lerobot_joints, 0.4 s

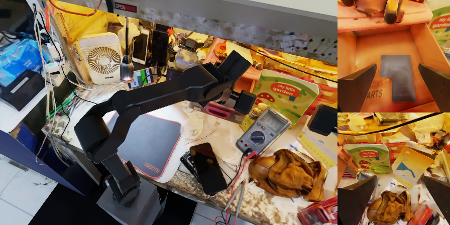R joints 1 68 74 -45 0 -1, 348 -225 280, 77 1 -63, 2 -100 1, 86. L joints -27 87 72 -34 -13 -18, 386 73 186, 68 -10 -73, -10 -99 4, 77. Camera -95 4 720, 50 30 -81, 49 -87 -2
{"right_j1.pos": 1.0, "right_j2.pos": 68.5, "right_j3.pos": 74.3, "right_j4.pos": -44.9, "right_j5.pos": 0.1, "right_j6.pos": -0.7, "right_grip.pos": 100, "left_j1.pos": -27.5, "left_j2.pos": 87.1, "left_j3.pos": 72.4, "left_j4.pos": -33.5, "left_j5.pos": -13.0, "left_j6.pos": -17.6, "left_grip.pos": 89}

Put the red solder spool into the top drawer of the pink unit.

{"right_j1.pos": 1.0, "right_j2.pos": 68.5, "right_j3.pos": 74.3, "right_j4.pos": -44.9, "right_j5.pos": 0.1, "right_j6.pos": -0.7, "right_grip.pos": 100, "left_j1.pos": -25.8, "left_j2.pos": 77.8, "left_j3.pos": 65.1, "left_j4.pos": -25.5, "left_j5.pos": -13.1, "left_j6.pos": -12.1, "left_grip.pos": 90}
